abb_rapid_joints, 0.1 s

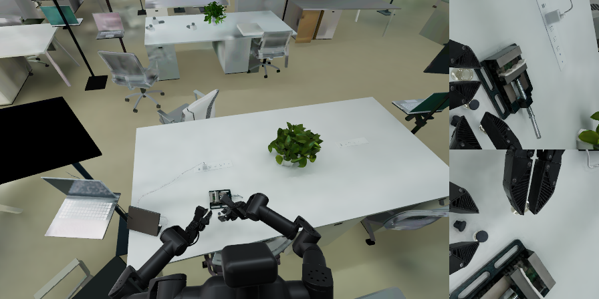R joints -49 -23 60 -94 -49 65 6, 475 54 62, 23 50 -84, 86 -50 -7, 39. L joints -8 47 -33 -118 51 35 20, 482 138 90, 74 -35 -57, -44 -90 -1, 19. Camera -50 78 1301, 65 -3 -76, -3 -100 2
T_ROB_R: MoveAbsJ [-48.6,-23.2,60.0,-93.8,-48.6,64.8,5.6], vmax, fine, tool0;
T_ROB_R: g_MoveTo 39.5;
T_ROB_L: MoveAbsJ [-8.1,47.2,-33.0,-118.4,50.8,35.4,19.5], vmax, fine, tool0;
T_ROB_L: g_MoveTo 18.6;

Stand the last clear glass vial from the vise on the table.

T_ROB_R: MoveAbsJ [-44.7,-15.9,51.5,-91.8,-54.5,75.4,-9.3], vmax, fine, tool0;
T_ROB_R: g_MoveTo 39.8;
T_ROB_L: MoveAbsJ [-7.7,46.8,-32.6,-118.6,50.7,35.8,19.3], vmax, fine, tool0;
T_ROB_L: g_MoveTo 0.0;
